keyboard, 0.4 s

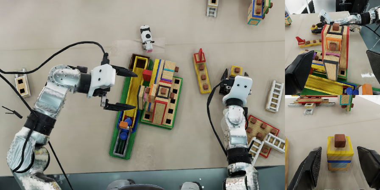R 286 896 356, 20 25 95, 98 1 -21, 54. L -25 725 242, 95 32 -5, -5 -1 -100, 78. Camera 928, 0 95 31, 100 0 0

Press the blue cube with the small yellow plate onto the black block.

R> d1 f10 w7
